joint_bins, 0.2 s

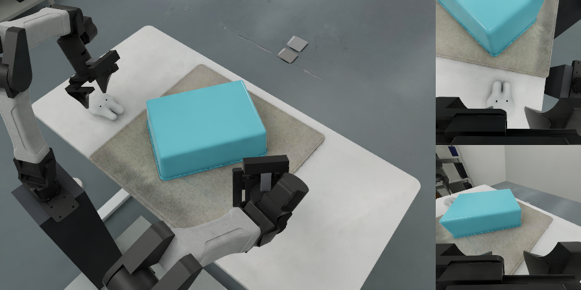R joints -5 82 42 -1 -47 -31, 351 -172 97, 58 69 -44, 76 -65 -2, 74. L joints 30 103 79 -78 23 106, 261 370 73, 3 -44 -90, -96 -26 10, 74. Camera -45 -425 932, 41 40 -82, 69 -72 0

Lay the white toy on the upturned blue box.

128 128 128 128 128 128 255 128 128 128 129 128 128 254
